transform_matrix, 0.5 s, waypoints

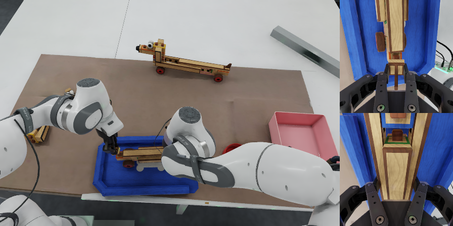R 328 23 70, -2 21 -98, -99 -11 0, 64. L 317 234 113, -27 -10 -96, -96 -4 28, 31. Camera 0 -1 975, 51 1 -86, 6 -100 2
right matrix: 0.111 -0.994 -0.023 0.328 -0.971 -0.113 0.210 0.023 -0.212 -0.001 -0.977 0.070; gripper: 0.064
left matrix: 0.068 -0.960 -0.273 0.317 -0.994 -0.042 -0.099 0.234 0.083 0.278 -0.957 0.113; gripper: 0.031

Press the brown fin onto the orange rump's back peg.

right matrix: 0.106 -0.994 -0.028 0.327 -0.972 -0.109 0.208 0.021 -0.210 0.005 -0.978 0.068; gripper: 0.025
left matrix: 0.068 -0.962 -0.265 0.319 -0.994 -0.043 -0.099 0.231 0.083 0.270 -0.959 0.101; gripper: 0.000
